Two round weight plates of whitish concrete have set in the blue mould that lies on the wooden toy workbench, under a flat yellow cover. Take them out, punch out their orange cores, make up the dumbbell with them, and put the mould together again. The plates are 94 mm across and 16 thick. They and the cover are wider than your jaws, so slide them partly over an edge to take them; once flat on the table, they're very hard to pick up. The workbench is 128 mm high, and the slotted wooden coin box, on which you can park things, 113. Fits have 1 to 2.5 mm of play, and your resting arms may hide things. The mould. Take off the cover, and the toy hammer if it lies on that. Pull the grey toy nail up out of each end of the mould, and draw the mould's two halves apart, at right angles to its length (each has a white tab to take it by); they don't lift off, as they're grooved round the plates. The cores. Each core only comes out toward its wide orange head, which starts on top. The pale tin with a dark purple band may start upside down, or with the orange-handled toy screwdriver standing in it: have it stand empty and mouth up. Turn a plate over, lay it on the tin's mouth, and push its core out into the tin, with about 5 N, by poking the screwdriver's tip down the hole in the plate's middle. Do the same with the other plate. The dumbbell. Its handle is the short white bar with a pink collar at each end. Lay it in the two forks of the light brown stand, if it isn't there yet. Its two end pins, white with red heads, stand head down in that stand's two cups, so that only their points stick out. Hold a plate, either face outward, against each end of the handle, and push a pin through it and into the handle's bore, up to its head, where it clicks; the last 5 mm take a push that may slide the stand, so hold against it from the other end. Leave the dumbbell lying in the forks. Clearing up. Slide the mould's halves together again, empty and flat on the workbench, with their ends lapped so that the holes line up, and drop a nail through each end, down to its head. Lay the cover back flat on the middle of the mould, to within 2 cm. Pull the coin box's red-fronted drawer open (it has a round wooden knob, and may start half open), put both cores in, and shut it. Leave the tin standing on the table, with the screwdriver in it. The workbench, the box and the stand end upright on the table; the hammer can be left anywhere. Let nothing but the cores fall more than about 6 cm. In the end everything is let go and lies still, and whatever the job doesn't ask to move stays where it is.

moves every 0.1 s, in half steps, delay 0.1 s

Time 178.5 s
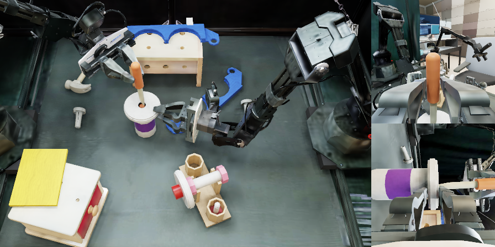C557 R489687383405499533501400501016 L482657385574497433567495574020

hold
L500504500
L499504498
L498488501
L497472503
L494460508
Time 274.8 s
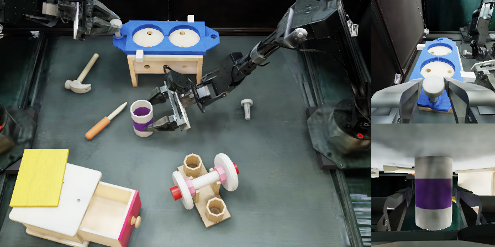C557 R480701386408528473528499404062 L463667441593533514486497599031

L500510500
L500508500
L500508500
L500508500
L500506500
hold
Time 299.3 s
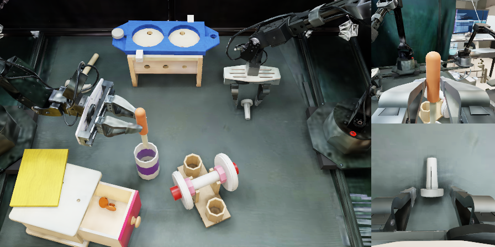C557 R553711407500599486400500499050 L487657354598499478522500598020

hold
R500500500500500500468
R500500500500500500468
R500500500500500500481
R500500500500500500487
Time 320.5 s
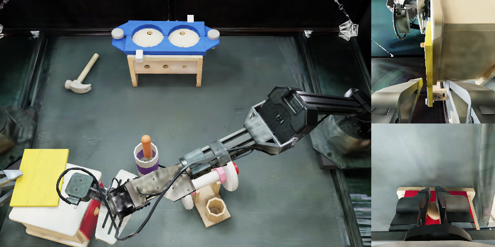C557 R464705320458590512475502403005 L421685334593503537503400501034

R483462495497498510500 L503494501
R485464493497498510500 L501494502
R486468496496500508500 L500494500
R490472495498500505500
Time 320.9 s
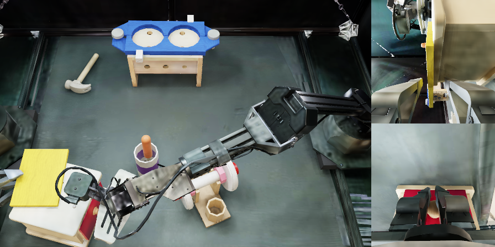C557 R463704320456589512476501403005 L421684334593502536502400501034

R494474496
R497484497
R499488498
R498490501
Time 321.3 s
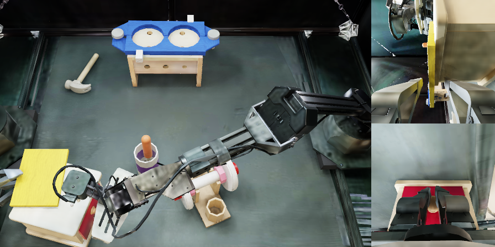C557 R462702320455589511475500403005 L421684334593501536501400500034

R499492498
R499492498
R498494501
hold
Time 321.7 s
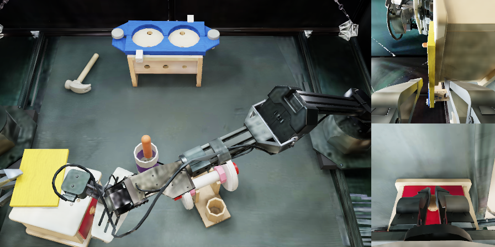C557 R462701320455589511475500403005 L421684334593501536501400500034

hold
hold
hold
L500500500500500500466
L500500500500500500466
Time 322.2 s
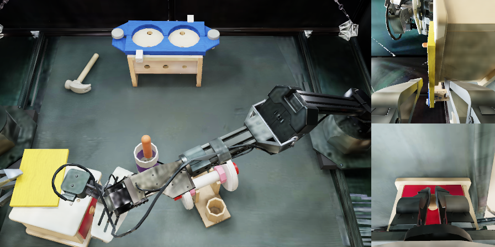C557 R462701320455589511476500403005 L421684334593501536501400500019

L500500500500500500480
L500504500498500501493
L500502500498500501493
L500502500498500501493
R524492496 L504472505500494500493
R549482487 L505442507500488500493
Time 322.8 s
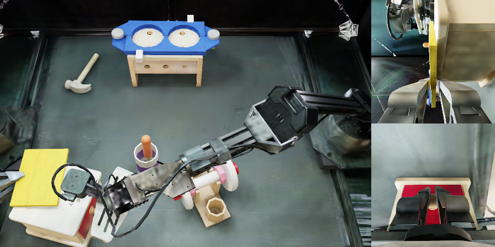C557 R463700320455589511475499403005 L421683334593501537501400500008

R549484487 L505440507500488500493
R570476476 L517422524497478499493
R592470472 L530402536500466500493
R606444476502498499515 L544390554497458499493
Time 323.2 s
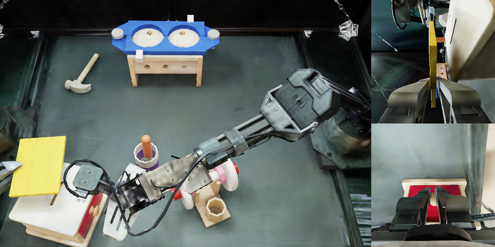C557 R473693318454588511475498403005 L424670338588501548501400499008

R612432480502496499515 L552390562497456497493
R595442494503498497534 L553418560497462497493
R581456508502500495526 L549440555497468497493
R573468515504500494514 L548454551497472497493
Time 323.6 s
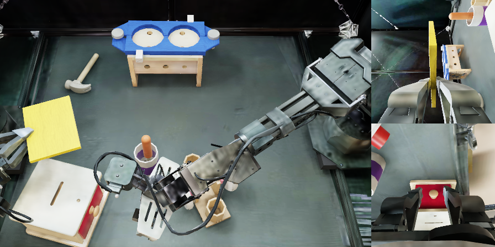C557 R489678315453588509476497403043 L433656350573501568501400499008

R554488515504500494500 L535466534497480497493
R557490516504500494500 L538474535497482497493
R563490522504500494500 L544480542499480498493
R570484531504500494500 L554480551497474499493
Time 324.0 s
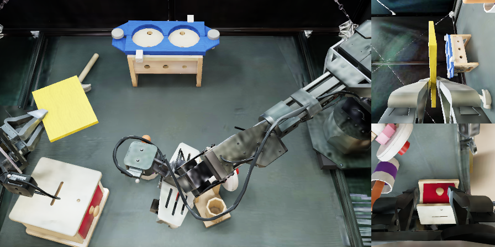C557 R497670319453588509476497403044 L440653359564500577501400500008

R557496523504500494500 L543484538497480497493
R557500524504500494500 L543484538499482496493
R565502528504500494500 L548488540499480496493
R571498534504500494500 L556490550499476498493
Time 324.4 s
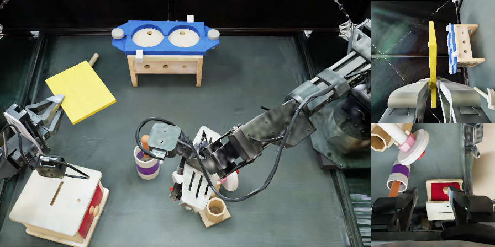C557 R507663324452587509476497403044 L447651368553501585501400501008

R558506526504500494500 L546490539499480498493
R561512528506500494500 L546490539499482498493
R567518534506500492500 L552488541501480497493
R575512537506500494500 L558488552501476497493
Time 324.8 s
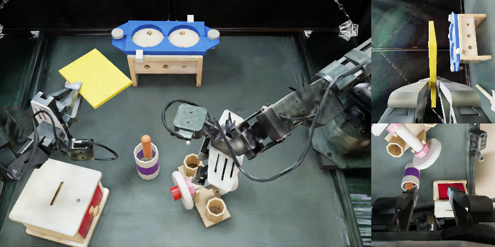C557 R517658330452587509476496403044 L454651377541501591501400501008

R561520528506500492500 L546490541501480497493
R560522526506500492500 L548488540501480497493
R568528529507500491500 L556488544501480497493
R575526533507500491500 L562488557499474496493
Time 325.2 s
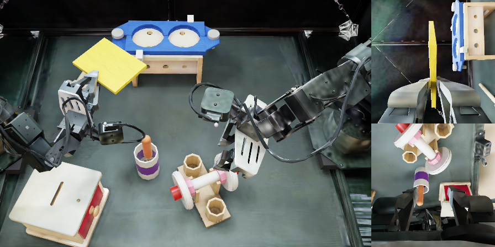C557 R528655336451587508475495403044 L462652385528501596501400500008

R555528523507498491500 L546488541499480496493
R550532523507500491500 L546488541501482496493
R554534526507500491500 L554488545501480497493
R562534527507500491500 L560488557501474497493
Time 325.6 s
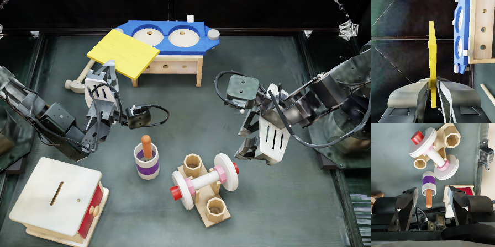C557 R537653341451587508475495403044 L470652394515501599501400501008

R545536518507500491500 L546488545501480496493
R535538515509498490500 L547492543501482496493
R532540514509500490500 L553496547501480496493
R535538515509500490500 L558498556502474495493
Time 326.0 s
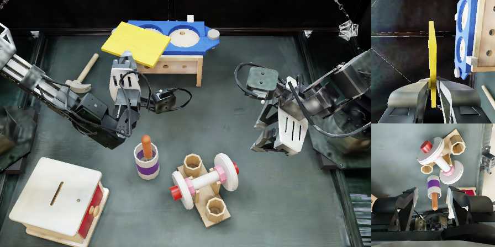C557 R544653344451587507476494403044 L478654402502502600502400502008

R527538512509500490500 L542492547502480495493
R520538508509498490500 L540500541503480497493
R515538505509500490500 L546512541503478497493
R514540504509500490500 L553522547502474495493
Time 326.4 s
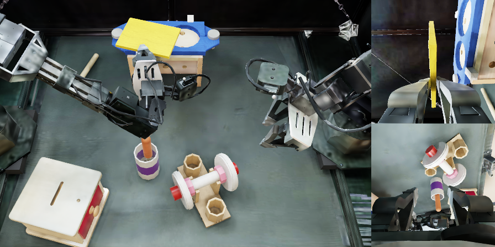C557 R548653346450587507476494403044 L485658411489501599502400501008

R510538503511500490500 L535510541501480496493
R506538500511500490500 L529516534501480496493
R504538501509500490500 L528522526502480493493
R501538497509500490500 L528526524502480493493
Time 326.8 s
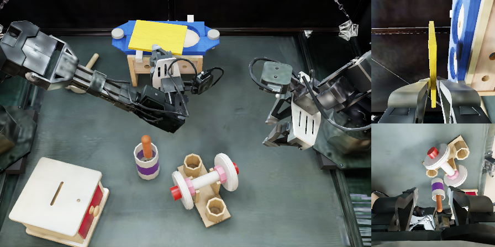C557 R549653346451587507476494403044 L490666417476500597502400501008

R502540499509500490500 L524518526501482496493
R501538497509500490500 L517504519501486496493
R501530497507498491500 L514500510502492493493
R499518498504498494500 L508498504502494493493
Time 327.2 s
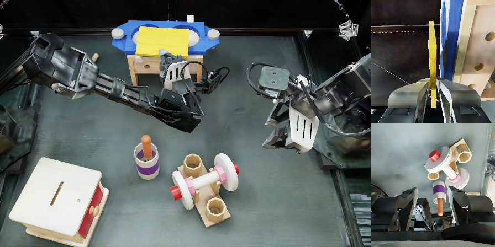C557 R549656346453588510475497403044 L492671420468500595502400501008

R500510500 L509496501502496493493
R500504500 L507494502502496493493
L508492504502496493493
L506492504501496491493
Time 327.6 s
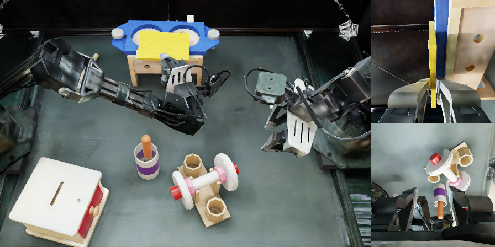C557 R550658346454588511476499403044 L493675420466500594503400501008

L506494504501496491493
L504496505500496494493
L506494504501496496493
L506494504
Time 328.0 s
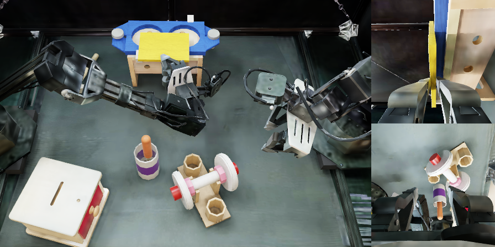C557 R550658346455588510476499403044 L493676420464499593502400499008

L504494505
L504492505
L506494504
L503492503
L504492505
L506492504
L504492505
L506492504
L504492505
L504488505496500495519
L504486505496500495519
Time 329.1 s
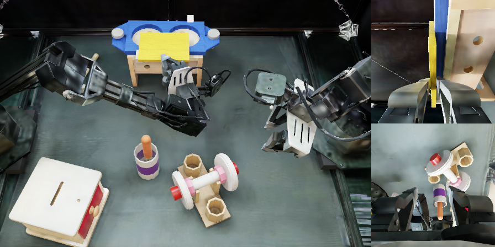C557 R550658346455589511476499403044 L493676420464499593502400499011

L503484503498500494514
L503476503
L502478489
L503478473
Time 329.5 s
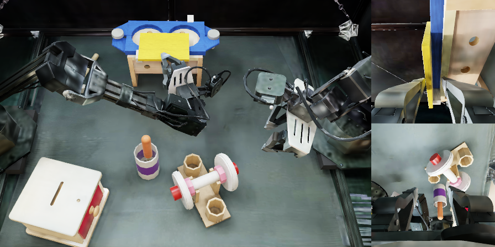C557 R550658346455589511476499403044 L493677421464500593501400501025

L504478463
L509476452
L509478465502502495488
L508482480500500494488
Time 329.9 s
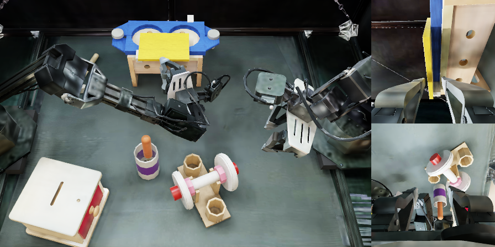C557 R550658346455589511476499403044 L493677415464500593502400500020

L506482494500500494485
L507480495500500494491
L507480514502500493500
L506480530502500493500
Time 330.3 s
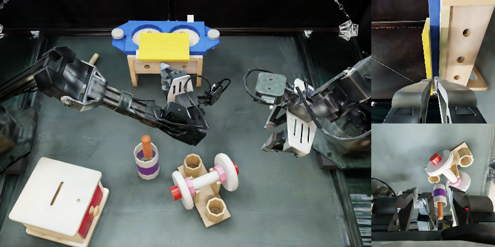C557 R550658346455589511476499403044 L493677414464500593502400501002

L505478528502500493500
L503476533502498493500
L504476530502500493500
L504478530
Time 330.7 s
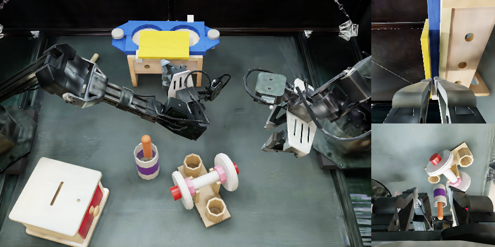C557 R550658346455589511476499403044 L493678419464500593502400501002

L504478522
L502476518
L502474518
L503474520
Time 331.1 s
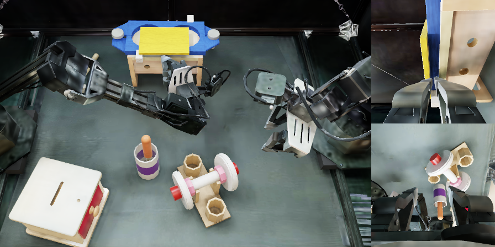C557 R550658346455589511476499403044 L493678422464501593502400501002

L502474523
L502474523
L503472520
L501474515
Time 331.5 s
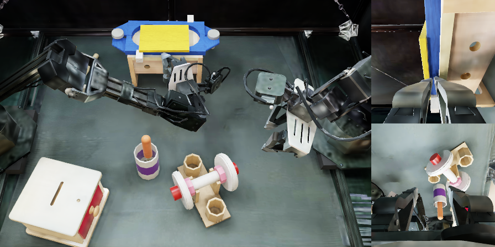C557 R550658346455588510476499403044 L493678425465500594502400501001

L500474513
L500474513
L500474513
L500474513
L500474513
L499476509
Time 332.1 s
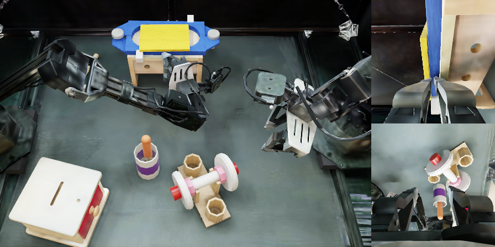C557 R550657346455588510476499403044 L494678425465500594502400500001

L500478506
L503480501
L505486496
L502492495
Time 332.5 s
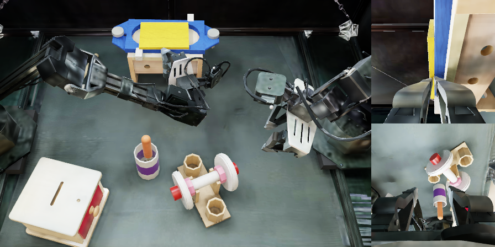C557 R550657346455588510476499403044 L493675427464500593500400500001

L502496495
L502498495
L502500495
L503500497
L501500496
L501502497
L501500496
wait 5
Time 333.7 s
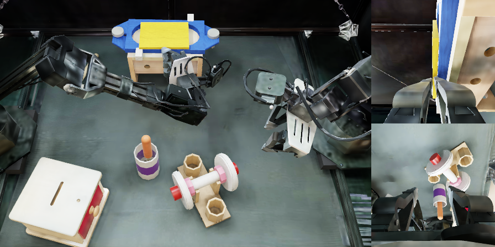C557 R550657346455588510476499403044 L493675427464500593499400500001

L500488481
L502476463
L493452450499500503518
L486434448498500501518
L466424459500500500535
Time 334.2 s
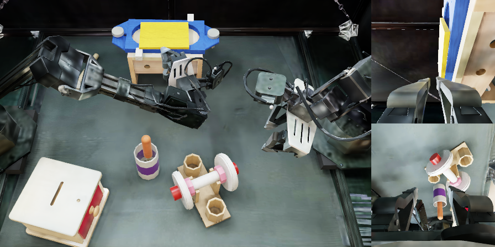C557 R550657346455588510476499403044 L493667419464501593499400500018

L451428470501500502527
L449448482499498504514
L454466489
L473488497
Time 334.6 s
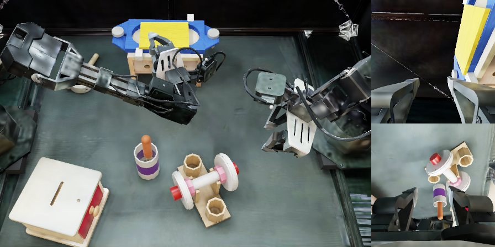C557 R550657346455588510476499403044 L485655415464500593498400500044

L487500500
L496508499
L496508499
L497508499
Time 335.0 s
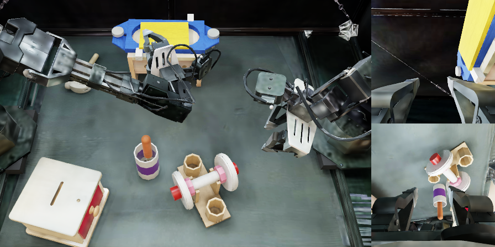C557 R550657346455588510476499403044 L484654415463500593499400500044

L498508501
L500508500
L500506500
L500506500
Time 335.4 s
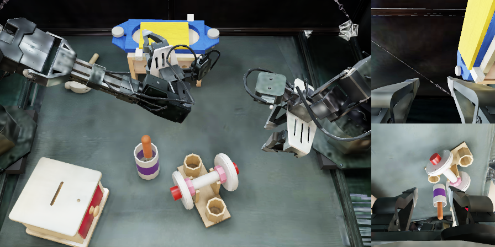C557 R550657346455588510476499403044 L483654415463500593499400500044

L500504500
hold
L501504502
hold
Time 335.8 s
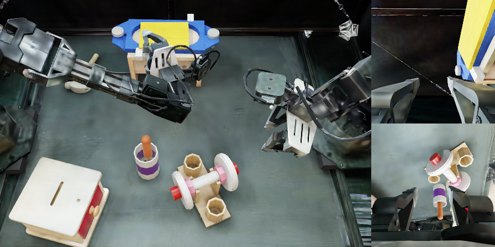C557 R550657346455588510476499403044 L483655415463500593499400500044

hold
hold
hold
hold
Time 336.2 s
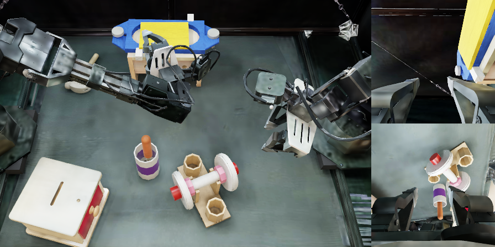C557 R550657346455588510476499403044 L483655415463500593499400500044

hold
hold
hold
hold
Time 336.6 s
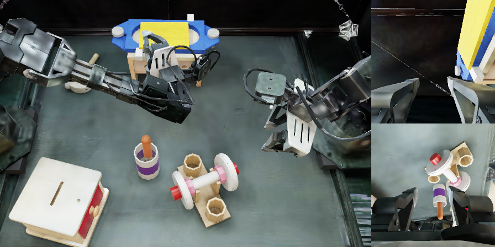C557 R550657346455588510476499403044 L483655415463500593500400500044

hold
hold
hold
hold
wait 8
done
